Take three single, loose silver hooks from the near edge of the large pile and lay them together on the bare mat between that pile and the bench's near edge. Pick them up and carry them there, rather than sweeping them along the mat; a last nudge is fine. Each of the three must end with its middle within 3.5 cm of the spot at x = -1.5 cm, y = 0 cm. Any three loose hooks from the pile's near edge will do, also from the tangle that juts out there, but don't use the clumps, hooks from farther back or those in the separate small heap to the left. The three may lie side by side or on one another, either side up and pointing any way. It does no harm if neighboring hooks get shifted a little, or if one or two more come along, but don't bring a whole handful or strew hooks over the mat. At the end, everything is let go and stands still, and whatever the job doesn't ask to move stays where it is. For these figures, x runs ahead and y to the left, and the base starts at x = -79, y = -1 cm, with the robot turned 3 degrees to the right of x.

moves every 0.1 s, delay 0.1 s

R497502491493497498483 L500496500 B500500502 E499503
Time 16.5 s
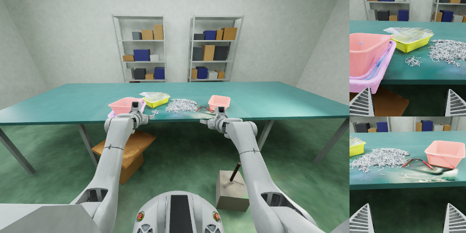C530 R560617439499546589600501501119e552590284 L447609443500542591600500500119e437590285 E500530

R495504482487493496483 L500492500502500500500
R492501476485491494476 L500487500503500500500
R493501473484491494485 L500486500504500500500
R493503469487491495476 L500484500504500500500
R497498482491495497485 L500490500
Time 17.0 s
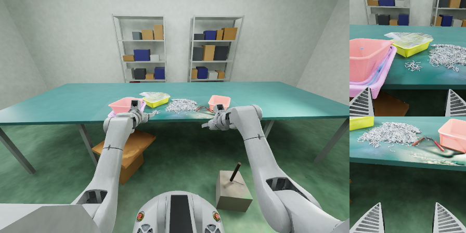C530 R555619426490565575599496516075e561587291 L447604442500538593600500500119e437591284 E500530

R501504477487496494493e577470527 L500489500502500500500
R505501483488498494500e565469528 L500492500
R508502470484497493484e568460529 L500489500503500500500
R509504459481495491484e565454530 L500486500503500500500
R512503462483496492493e553459524 L500488500
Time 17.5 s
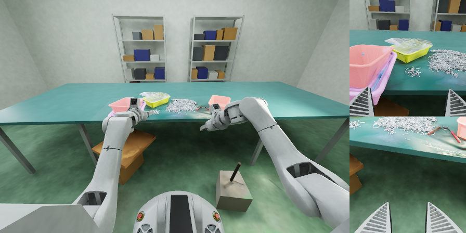C530 R548622419487575565597495525049e579580297 L447598443500534594600500500119e437591283 E500530

R514503458482495492485e547456524 L500488500503500500500
R513502456481494491484e539455523 L500485500504500500500
R512499469486496493492e528463518 L500487500503500500500
R510496474488496493485e519466517 L500487500503500500500
R503497474488495494484 L501485500504500500500
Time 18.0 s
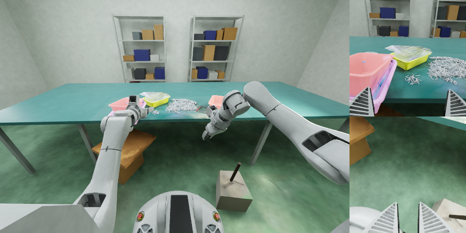C530 R548626399490590541593494536024e592565305 L447593443500530595600500500119e437592282 E500530

R501494485493496496493 L501488500
R500493486493496496500 L500488500503500500500
R496500477489495496500e503467517 L500486500
R498494487492496497500 L500488500502500500500
R497491492494496497500 L500490500502500500500
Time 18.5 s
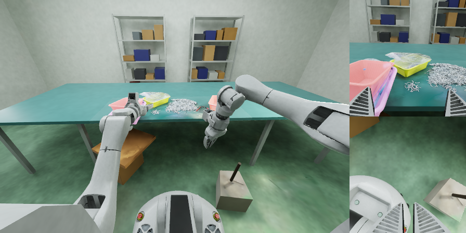C530 R546627388493597524589495545016e595551312 L447587443500526597600500500119e437592282 E500530

R495499485491495497500 L500491501
R494497488492496498500 L500491501502500500500
R496492495495497498500 L501492500
R496495494495496498500 L501493500502500500500
R496496495495497499500 L500494500
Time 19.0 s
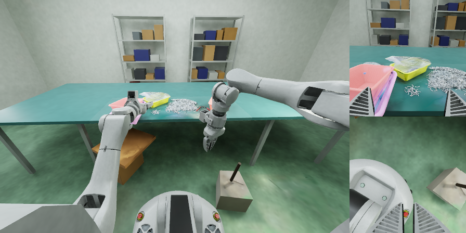C530 R544629380497600509585498552016e592539318 L447583443500523597600500500119e437592282 E500530

R497494499497497499500 L500496500
R498495498497497498500 L500496500501500500500
R498497496496497498500e489476509 L500496500
R497496497496497498500 L500495500
R496494501498498499500 L500496500501500500500
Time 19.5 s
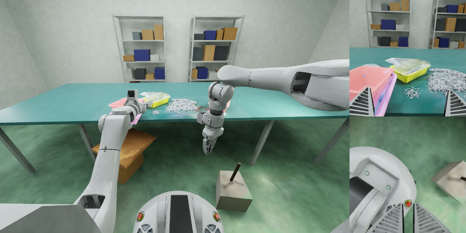C530 R543628377499600501583500556016e588530322 L447582443500522598600500500119e437592282 E500530

R498497501 L500498500
hold
hold
R502500499
R502500499
hold
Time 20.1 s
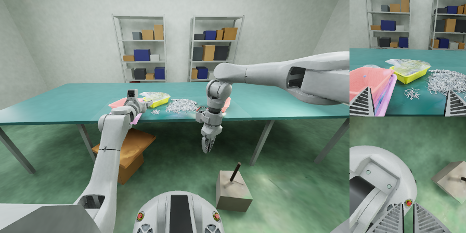C530 R543627377500600500582500557016e586527324 L447581443500521598600500500119e437592282 E500530

hold
B505500500
B510500500
B515501501
B519501501
B521501501
B522502501
B522502501
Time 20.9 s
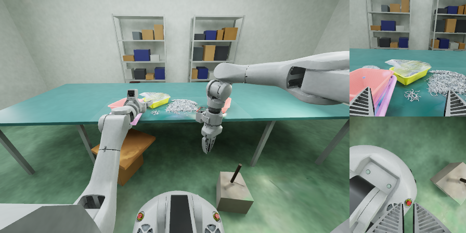C530 R544627378500600500582500558016e588527324 L447581442499521598600500501119e439592281 E500530

B522502501
B522502501
B522502501
B522502501
B522502501
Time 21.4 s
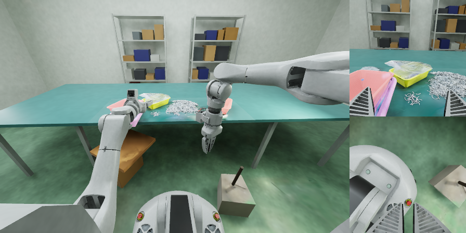C530 R543634374500600500582500557016e586534320 L447588439500521598600500500119e438598278 E500530

B522502501
B522502501
B522503501
B522503501
B522503501
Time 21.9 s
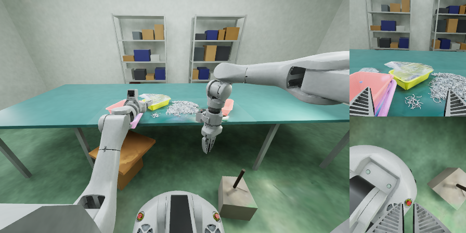C530 R545630376500600500581500558016e589530322 L448584440499521598600500501119e440595279 E500530

B522502501
B522502501
B522502501
B522502501
B522502501
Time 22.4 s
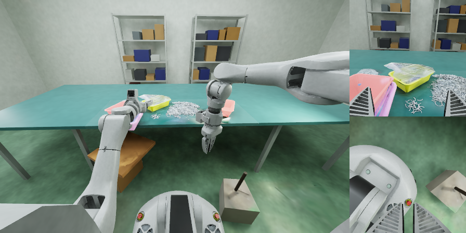C530 R543629376500600500582500557016e586529322 L447583442500521598600500500119e437593282 E500530

B522502501
B522503501
B522503501
B522503501
B522502502
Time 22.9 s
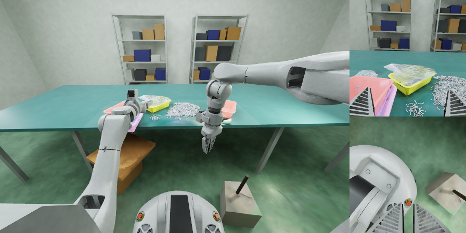C530 R544629378500600500581500558016e588529325 L447583443499521598600500501119e439594282 E500530

B522502502
B522502501
B522502501
B522502501
B522502501
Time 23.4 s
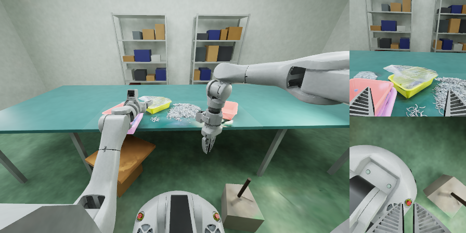C529 R545626379500600500582500557016e588526324 L449580444500521598600500500119e440590283 E500530

B522502501
B522503501
B522503501
B522503501
B522502501
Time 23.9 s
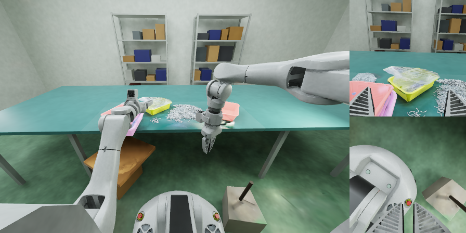C530 R544627378500600500582500558016e588526324 L448580443500521598600500501119e439591282 E500530

B522502501
B522502501
B522502501
B522502501
B522502501
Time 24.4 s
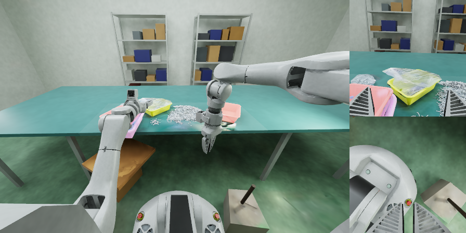C530 R544627379500600500582500558016e588527325 L448581444499521598600500501119e440591283 E500530

B522503501
B522503501
B522503501
B522502501
B522502502
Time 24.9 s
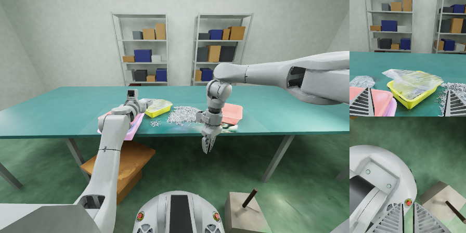C531 R543631376500600500582500557016e587530322 L447585441500521598600500500119e438595280 E500530

B522502501
B522502501
B522502501
B522502501
B522502501
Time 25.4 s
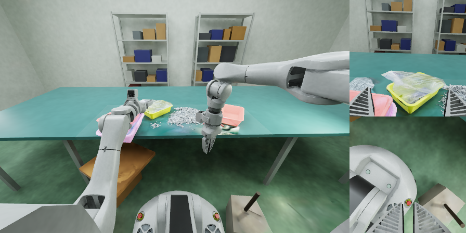C530 R546626378500600500582500557016e590525324 L450580444500521598600500500119e441590283 E500530

B522503501
B522503501
B522503501
B522502501
B522502501
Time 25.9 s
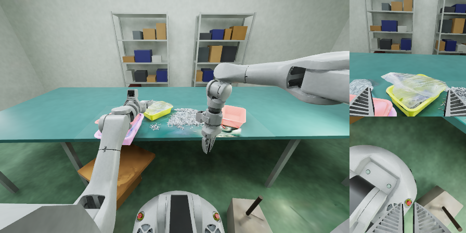C530 R544628377500600500582500558016e588528324 L447582442499521598600500501119e439593281 E500530

B522502501
B522502501
B522502502
B522502502
B522502501
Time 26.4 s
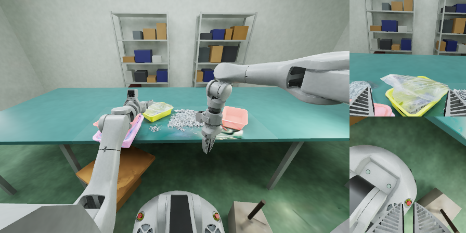C530 R541627378500600500582500557016e584527324 L445581443500521598600500500119e436591282 E500530

B522503501
B522503501
B522503501
B522502501
B522502501
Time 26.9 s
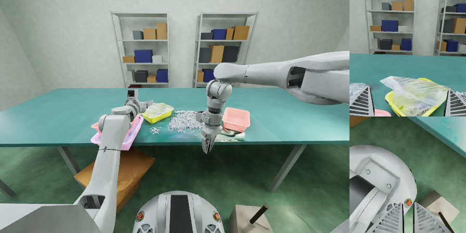C531 R545630376500600500582500557016e589530322 L449584441500521598600500500119e440595280 E500530

B522502501
B522502501
B522502501
B522502501
B522502501
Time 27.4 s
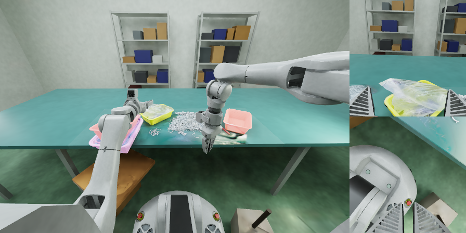C531 R545632377500600500581500559016e589531324 L447585440498521598600500502119e441596279 E500530

B522503501
B522503501
B522503501
B522502502
B522502502
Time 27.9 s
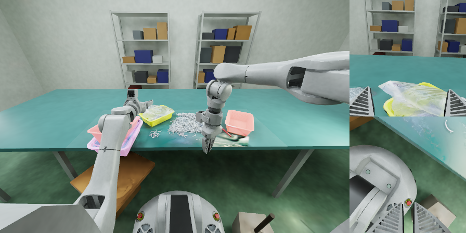C530 R546626378500600500582500557016e588526323 L450580444501521598600500499119e439591283 E500530

B522502501
B522502501
B523502501
B523502501
B523502501
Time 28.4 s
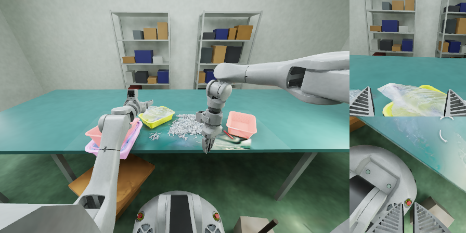C530 R543629378500600500582500557016e587529324 L447583444500521598600500500119e438594283 E500530

B522502501
B522503501
B522503501
B522503501
B522502501
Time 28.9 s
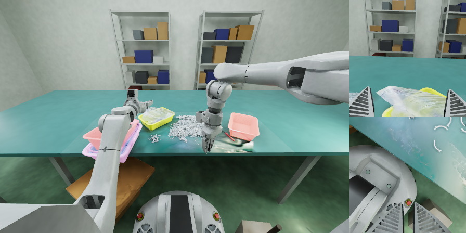C530 R544630376500600500582500557016e588529322 L448583442500521598600500500119e439594281 E500530

B522502501
B522502501
B522502501
B522502501
B522502501
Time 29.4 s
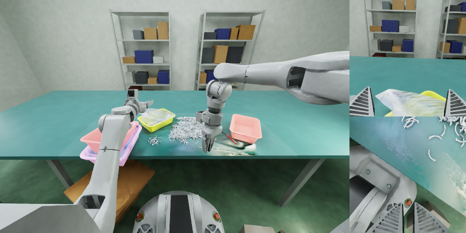C530 R546628377500600500581500558016e590527323 L449581441499521598600500501119e442592280 E500530

B522502501
B522502501
B522503501
B522503501
B522503501
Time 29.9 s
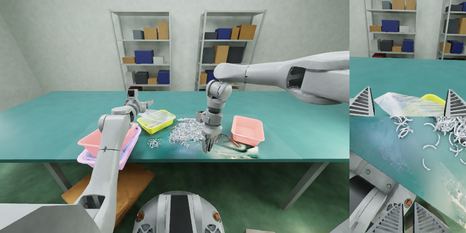C530 R543627378500600500582500558016e587527324 L447581443499521598600500501119e439592282 E500530

B522502501
B522502501
B522502501
B522502501
B522502502
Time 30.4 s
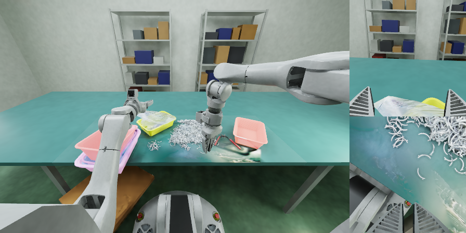C530 R547626375500600500582500558016e591526322 L450580440499521598600500501119e442591279 E500530

B522502502
B522502501
B522502501
B522503501
B522503501
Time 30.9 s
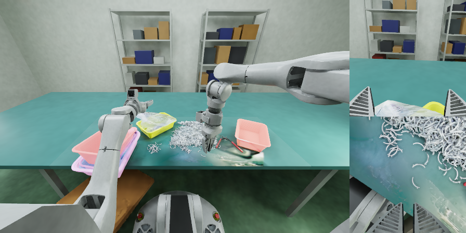C530 R544629378500600500582500557016e588529324 L448583443500521598600500500119e439593282 E500530

B522503501
B522502501
B522502501
B522502501
B522502501
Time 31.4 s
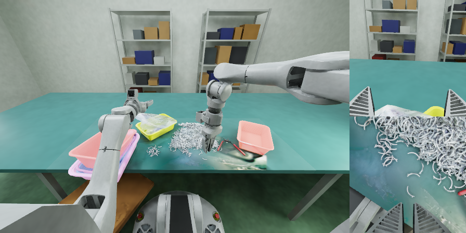C530 R549628376500600500581500558016e593527323 L452581441499521598600500501119e445592280 E500530

B522502501
B522502501
B522502501
B522502501
B517502501
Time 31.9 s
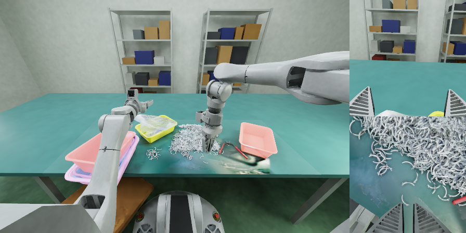C530 R545629374500600500581500558016e589529321 L448583438499521598600500501119e441593277 E500530

B512502501
B508502501
hold
hold
hold
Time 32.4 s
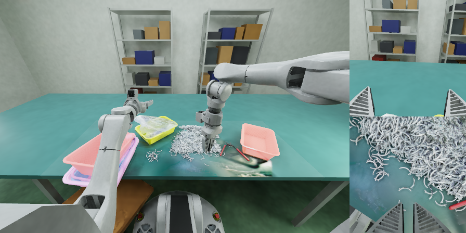C530 R545626376500600500583500557016e588526321 L449580442501521598600500499119e438591281 E500530

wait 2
R500503496500494500500
R500505493500487500500
R499508488499484500500e507491498
R499509487499484500500
R497511490500484501500
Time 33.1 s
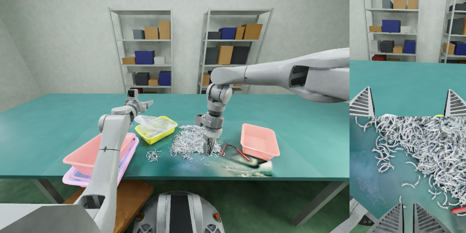C530 R545630372501600500569500572016e590524321 L449580442501521598600500499119e438591281 E500530

R498514489500484501500
R498517489500484501500e508488497
R497517492500484501500e505484499
R494509501501483501500
R494508501501483501500
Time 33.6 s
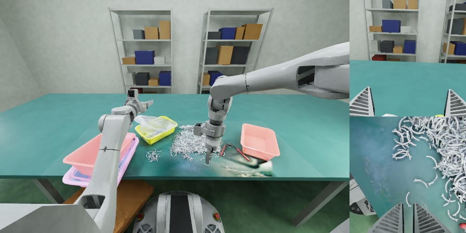C530 R546638368500600499546500589016e593521319 L449580442501521598600500499119e438591281 E500530

R496509500500490501500
R497509500500497501500
R498509501
R500508500e497499501
R500508500e497497501
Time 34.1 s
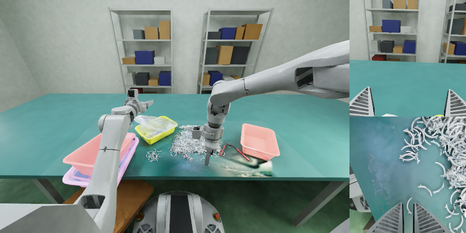C530 R545642367500600499538501592016e593520320 L449580442501521598600500499119e438591281 E500530

R498505502
R498504502
R499504501
R499506500
R499505500
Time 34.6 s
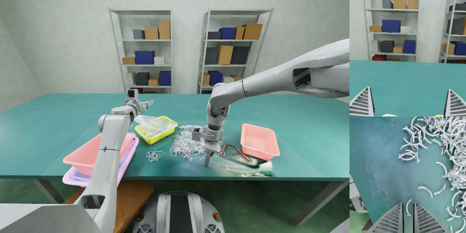C530 R545643368500600500538500592016e592520320 L449580442501521598600500499119e438591281 E500530

R500504499
R500503500
R500503500
R500503500
R500503500
R500503499
R500503499
R500502500
R500502500
R500503500
R500503499
R500503499
R500502500
hold
R500502500500500500495
R500502500500500500495
R500502499500500500495
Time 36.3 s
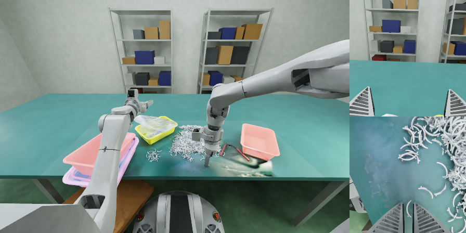C530 R545644368500600500538500592011e592520320 L449580442501521598600500499119e438591281 E500530

R500502499500500500495
R500501499500500500495
R500501499500500500495
hold
hold
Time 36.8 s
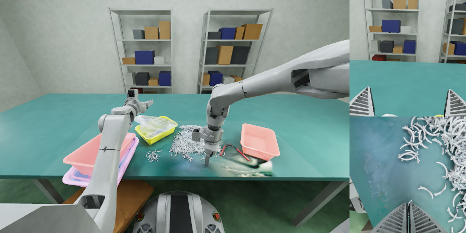C530 R545644368500600500538500592003e592520320 L449580442501521598600500499119e438591281 E500530

hold
R500501500500500500507
R499496500
R499491499
R492483498
R485477498
R487482501
R495492501
R498496501
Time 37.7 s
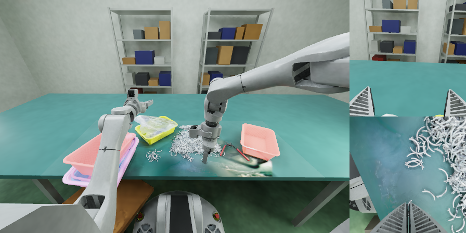C530 R541638367500600499538500592003e590517321 L449580442501521598600500499119e438591281 E500530

R498497501
R498497502
R498497502
R499497501
R499498501
hold
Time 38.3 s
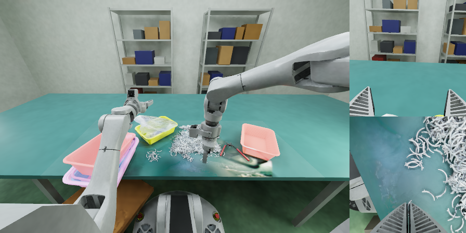C530 R541637367500600500538500592003e590517321 L449580442501521598600500499119e438591281 E500530

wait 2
R485499497500492500500
R471498494500484500500
R476500494500488500500
R478502494500490500500
R471503494500488500500
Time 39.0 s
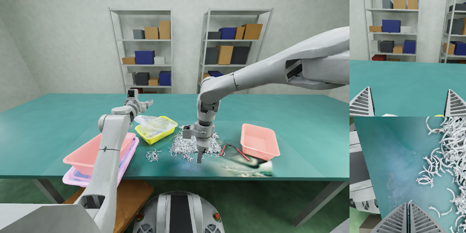C530 R532636366500600501523500597003e584516323 L449580442501521598600500499119e438591281 E500530

R467504492499486500500
R470506492499487500500
R474508493500489499500
R478509493500490499500
R482508493499491500500
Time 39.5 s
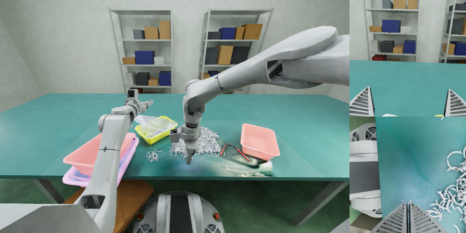C530 R516638364500600501503499600003e575516325 L449580442501521598600500499119e438591281 E500530

R488507494499494500500
R493509496499494500500
R495510496499493499500
R496510496499494499500
R496509496499495500500
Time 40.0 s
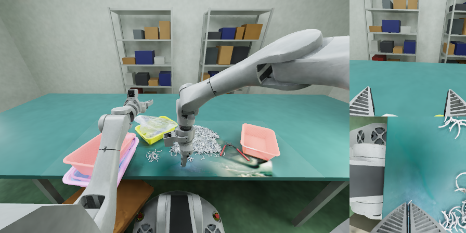C530 R511640363500600500492500600003e571516326 L449580442501521598600500499119e438591281 E500530

R498508496499495500500
R498508496499495500500
R498508496500495499500
R499507497500496499500
R500506497
